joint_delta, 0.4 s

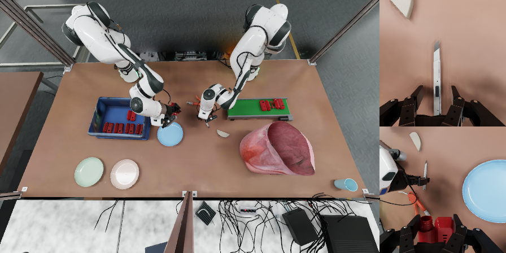R joints 6 25 31 -103 19 124 -10, 471 -80 211, -26 38 -89, 50 -73 -46, 64. L joints -34 31 -10 -119 9 149 -75, 419 126 18, 0 0 -100, 42 -91 0, 54. Camera 869 24 1056, -34 -1 -94, 0 100 -2

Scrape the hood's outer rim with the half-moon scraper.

R487513494517540453597460 L508459500492488465498501
